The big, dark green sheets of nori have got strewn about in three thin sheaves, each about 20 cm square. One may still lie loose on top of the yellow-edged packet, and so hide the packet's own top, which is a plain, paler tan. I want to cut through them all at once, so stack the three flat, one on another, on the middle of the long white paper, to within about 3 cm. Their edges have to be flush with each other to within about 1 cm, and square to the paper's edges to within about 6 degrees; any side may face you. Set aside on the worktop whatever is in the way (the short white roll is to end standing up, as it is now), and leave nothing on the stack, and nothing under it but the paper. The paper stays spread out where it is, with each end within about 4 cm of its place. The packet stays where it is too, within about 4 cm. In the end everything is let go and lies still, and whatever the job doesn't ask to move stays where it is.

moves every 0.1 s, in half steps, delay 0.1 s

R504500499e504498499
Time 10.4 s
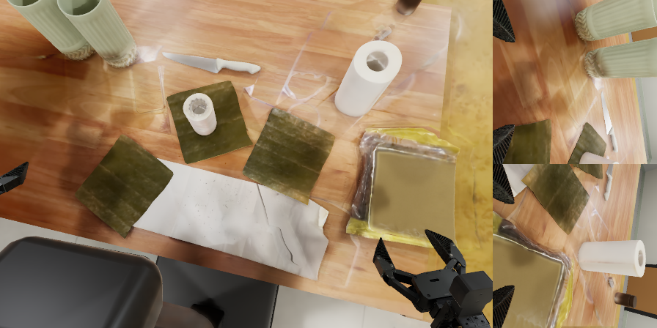C576 R579675259486557581599500517095e524655156 L363677305545559567583500444095e361645182

R511502495497498495500e513492493
R524504488493494489500e526484488
R536504481490490484500e539474482
R548504476487488481500e550466477
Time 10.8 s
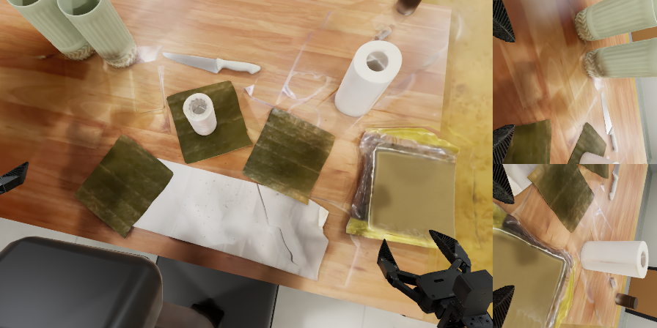C576 R582675258486560579598496521095e528653155 L363677305545559567583500444095e361645182

R555504474484484477500e562456477
R564500474481480474500e573446478
R569496477478476470500e582434482
R572490482476472469500e588426489
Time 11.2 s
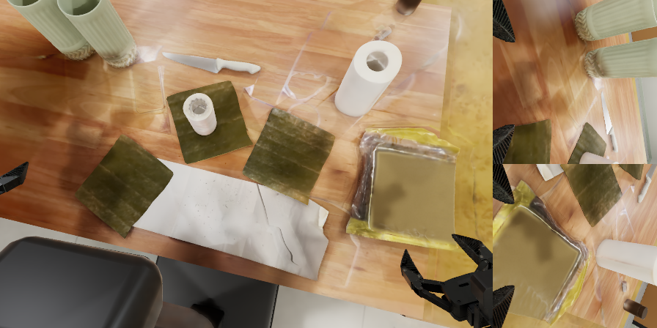C576 R593675254488570570592481534095e540644151 L363677305545559567583500444095e361645182

R571486489475468467500e590418498
R570480499475464467500e593410510
R564478509473460467500e594404524
R555478524473456467500e592402541
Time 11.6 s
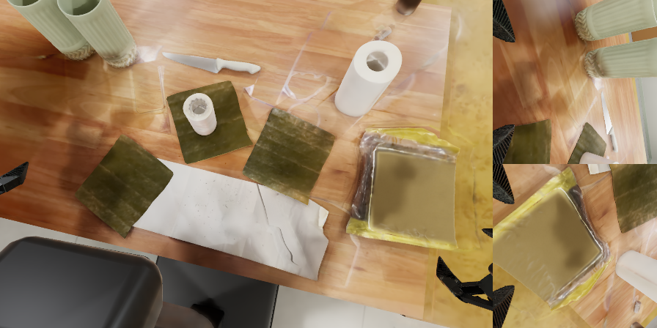C576 R607671253491583555574469559095e558627152 L363677305545559567583500444095e361645182

R544478539472452470500e588404559
R533482552472448472500e583408577
R518488564473444474500e574414593
R499498572474442478500e564424608
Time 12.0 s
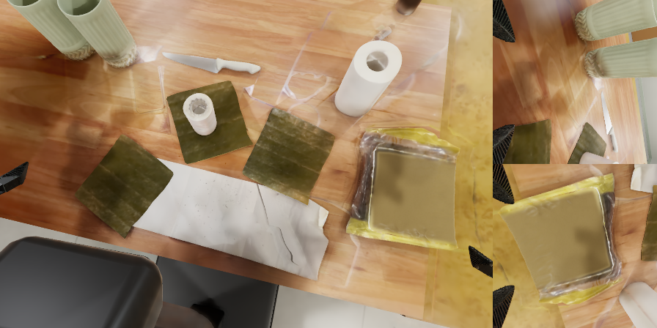C576 R615667262493593536540469586095e575609165 L363677305545559567583500444095e361645182

R481508581475440481500e552438621
R465520585473440484500e541452632
R447532587474438488500e528466639
R430544583476438494500e514482641
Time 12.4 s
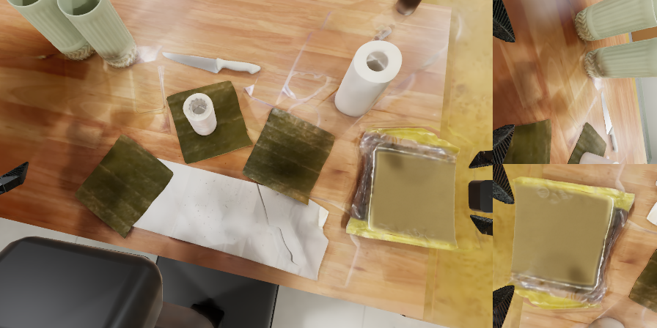C576 R610668279494598517495483598095e585597189 L363677305545559567583500444095e361645182

R416556576477440497500e501496640
R406560568479442499500e488510635
R395566559480442503500e478522627
R388570546481446507500e467532619
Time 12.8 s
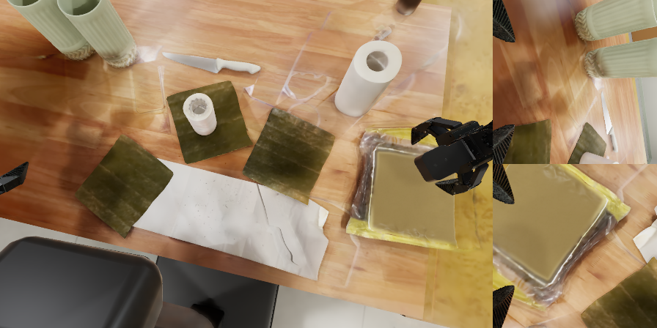C576 R593678294492600499453497588095e585597216 L363677305545559567583500444095e361645182

R385572534481450507500e461538608
R386568522483454508500e455542595
R390564515486458510500e452542582
R399558506486462512500e452542572
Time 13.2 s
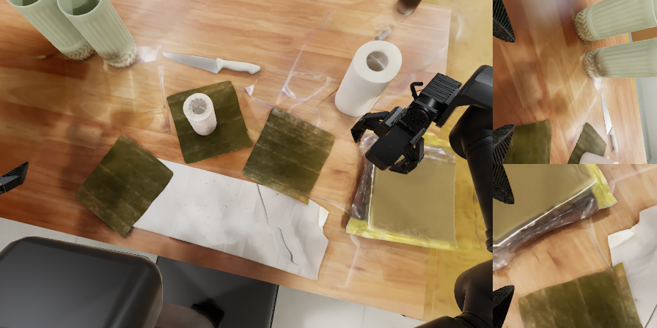C576 R570691300490598484425503566095e578604237 L363677305545559567583500444095e361645182

R405550501488468511500e453540559
R419542497490474511500e460536545
R435534493494478508500e467530533
R453524495495486505500e477522522
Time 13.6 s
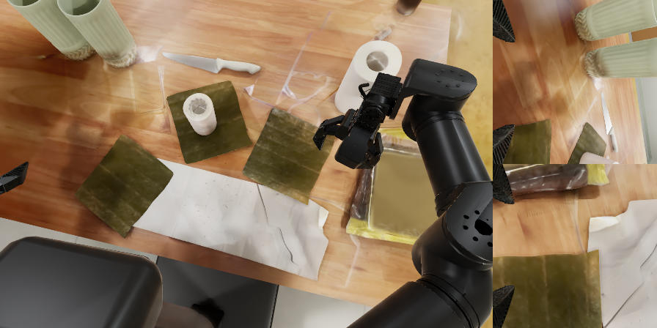C576 R553700300488596475412501547095e569611248 L363677305545559567583500444095e361645182

R472514495497492505500e485512514
R489506498e493506506
hold
hold
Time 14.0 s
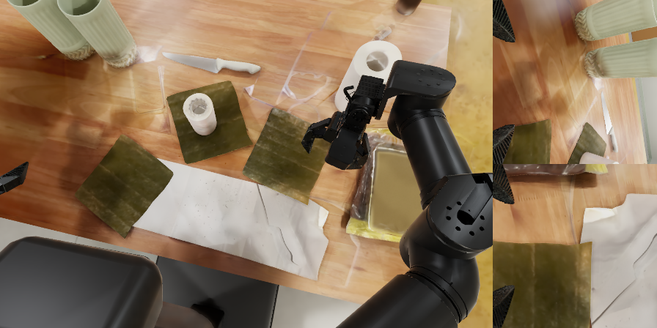C576 R548703299487595472410500543095e566613250 L363677305545559567583500444095e361645182

hold
hold
R500508500500500500460
R500514500500500500460
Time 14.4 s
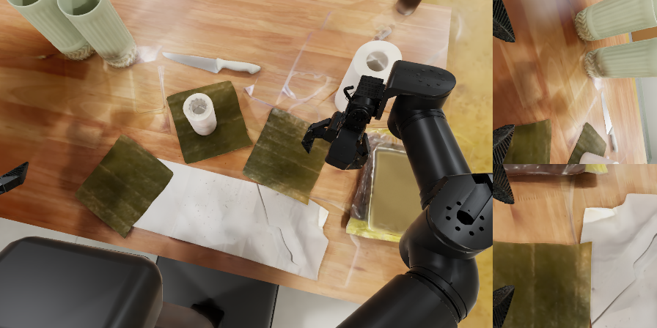C576 R548703299487595472410500543093e566614250 L363677305545559567583500444095e361645182

R500520498498500500460
R500522500498500500460
R500524500500500500472
R498524500500500500482
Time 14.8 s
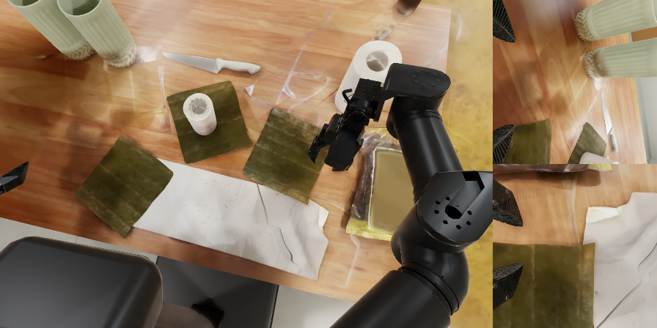C576 R548707299487595472410500543044e564616252 L363677305545559567583500444095e361645182

R498520499500500500492
R498518500
R500510500500500500469
R498504500500500500469
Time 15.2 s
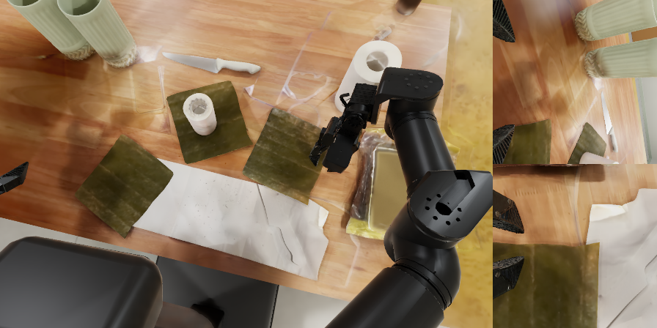C576 R548711299487595472409500542027e563617253 L363677305545559567583500444095e361645182

R501502498500500498479
R500502498498500500493
R500500498498500500493
R500502498500500500493
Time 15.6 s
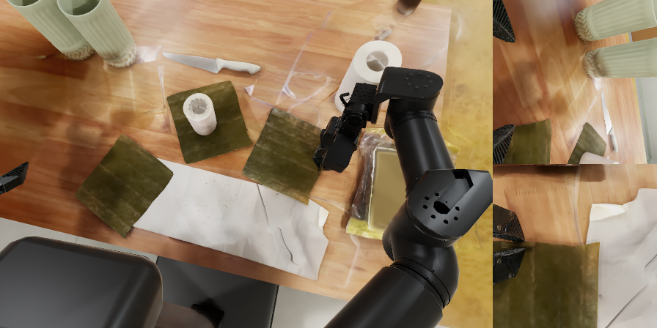C576 R548711299487595472409500542008e562617253 L363677305545559567583500444095e361645182

hold
hold
hold
hold
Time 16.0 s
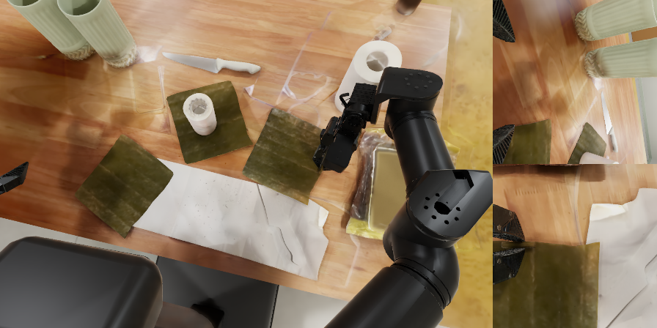C576 R548711299487595472409500542008e562617253 L363677305545559567583500444095e361645182

R500484500
R498468500
R496428509
R493398512
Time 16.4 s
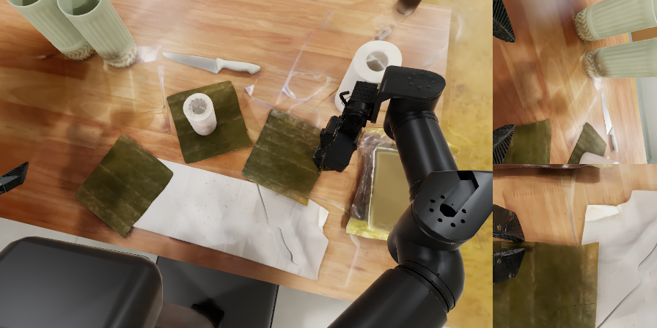C576 R547706299487595470409500542008e564615252 L363677305545559567583500444095e361645182

R486374518
R480364519504498499493
R469362524
R461364524504496499493e500414508
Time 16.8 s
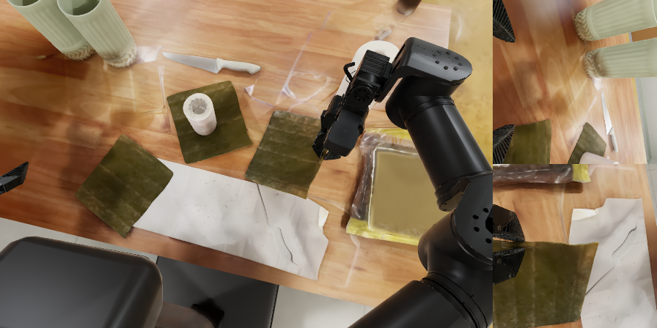C576 R543682301487594470409501542008e570604249 L363677305545559567583500444095e361645182

R437380511504494499493e496410507
R420390503505494497493
R395422483504492499493
R381450469502490500493
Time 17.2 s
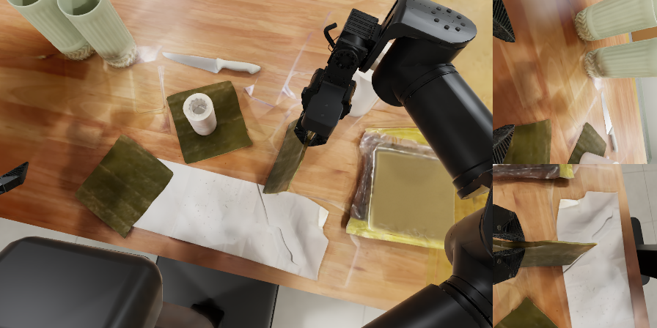C576 R528661301487595470409500540008e569589250 L363677305545559567583500444095e361645182

R373474459502490500493e477446514
R372484455502490500493e470446520
R379488453503490495493
R375490452501492498493
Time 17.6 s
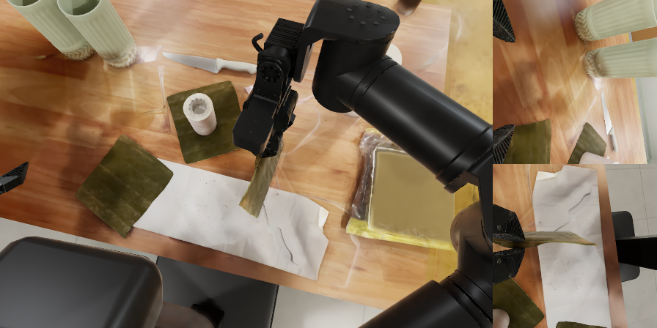C576 R502656293489595470407500536008e565581253 L363677305545559567583500444095e361645182

R373490451502490500493
R371490453502490500493
R377492452502490500493
R383496452502490500493
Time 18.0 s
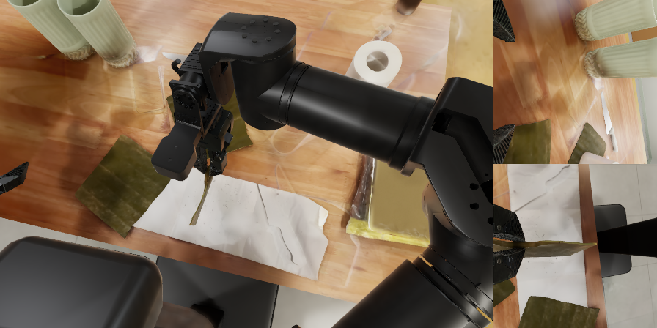C576 R476655283490595469405500532008e554575260 L363677305545559567583500444095e361645182

R421504455502492500493
R457512457502492500493
R514524464
R554534468
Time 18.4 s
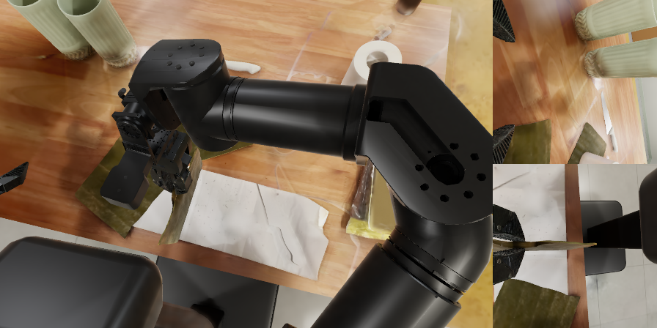C576 R462658274492595469404500528008e547574264 L363677305545559567583500444095e361645182

R588554472
R604568470
R605582468
R597588468
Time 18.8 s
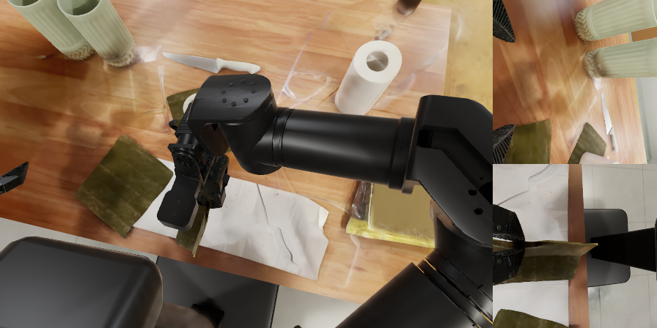C576 R480670269492595471404500526008e559578257 L363677305545559567583500444095e361645182

R587600468
R577606471
R560608477
R547606482
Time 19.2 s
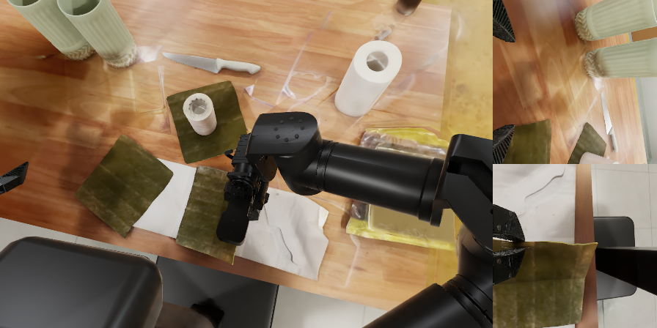C576 R497691264492595471404500526008e569588250 L363677305545559567583500444095e361645182

R530580487
R518556489
R509538496
R507530496
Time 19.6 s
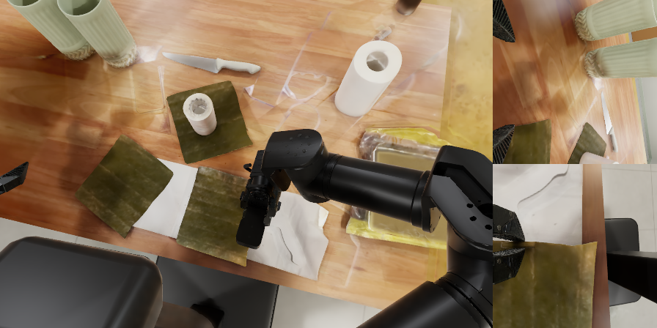C576 R503706261492595470404500527008e570595249 L363677305545559567583500444095e361645182

R504516499
R502504501
hold
hold
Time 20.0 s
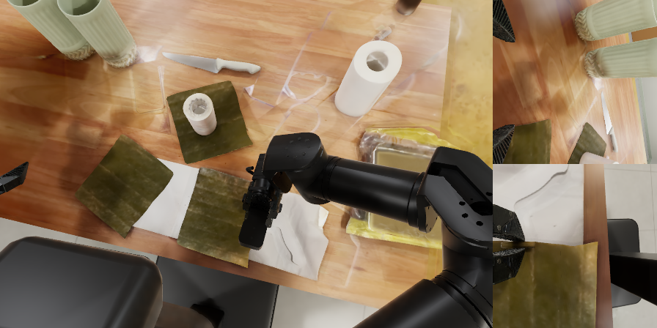C576 R504709261492595469404501527008e570597249 L363677305545559567583500444095e361645182

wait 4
R500498502502498500519
R500498502500498500519
R498498500500500500515
R500500502500500500506
hold
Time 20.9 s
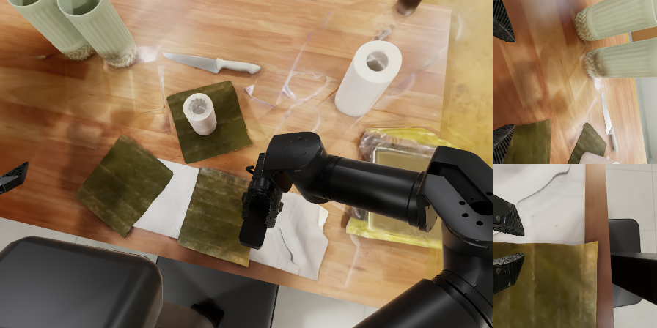C576 R504709261492595470404500527025e570597250 L363677305545559567583500444095e361645182

hold
hold
hold
R500486500
R500472500
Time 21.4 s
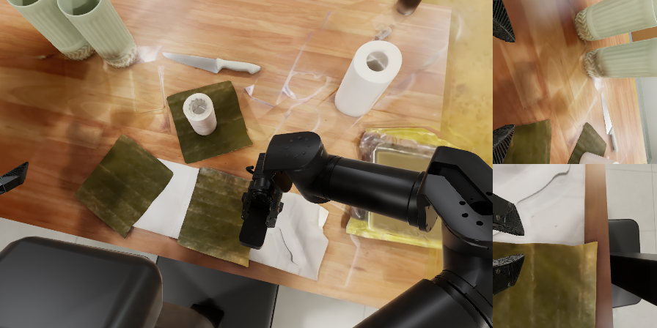C576 R504709261492595469404501527025e570596249 L363677305545559567583500444095e361645182

R496442507500506500540
R493420514498512500540
R485434541499528502540
R479458559497542505540
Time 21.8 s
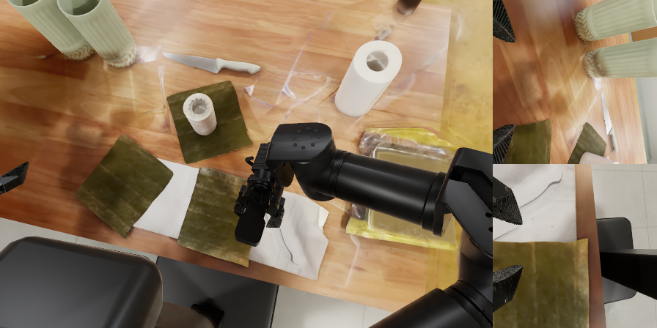C576 R502697263489594468406501534059e572592247 L363677305545559567583500444095e361645182

R474472570493556506530
R470476579491566506519
R469478582492566508508
R468480580492566510500
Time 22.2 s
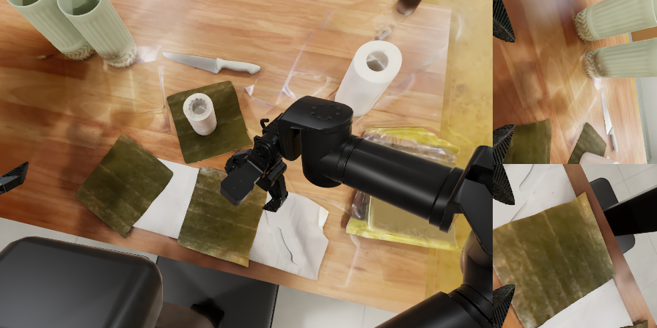C576 R496690278472592471429500570094e572591246 L363677305545559567583500444095e361645182

R468480580493568512500
R470478579495566512500
R470478579497566513500
R468478580497566513500
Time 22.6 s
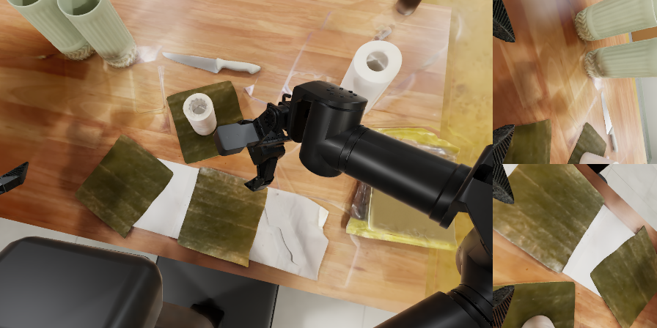C576 R489685295453587487472500596095e572592246 L363677305545559567583500444095e361645182

R470480577497566513500
R468478578501564514500
R465480575503564514500
R465482575503564512500
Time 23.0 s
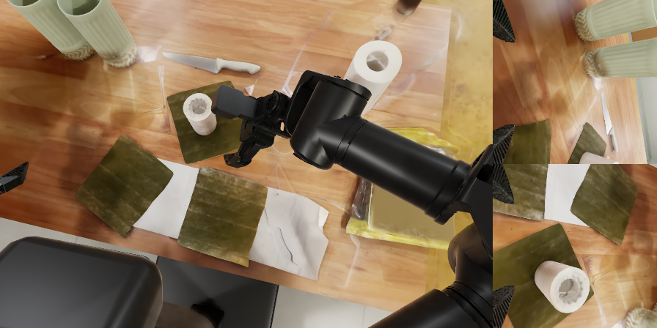C576 R483680313444582514523499597095e571594248 L363677305545559567583500444095e361645182

R460496565502552510500
R459512559502542510500
R465526535501522506500
R473530515499506502500
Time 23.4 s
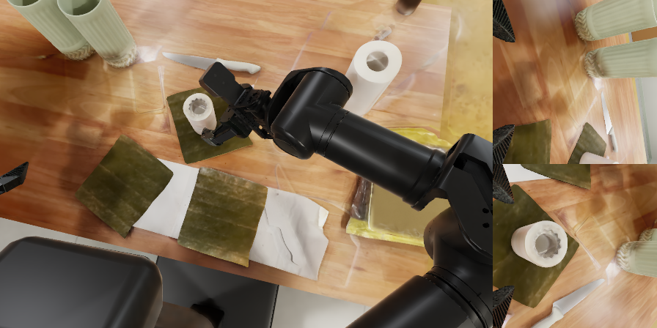C576 R476679327448577537556499583095e567598252 L363677305545559567583500444095e361645182

R487520505
R496510499
R500504498
R500504498
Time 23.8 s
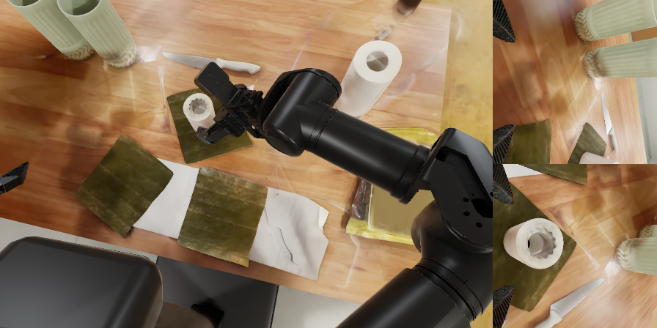C576 R473682329448577537558500582095e565601255 L363677305545559567583500444095e361645182

R500504498
R500504498
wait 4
R495512503
R488522509
R475542514
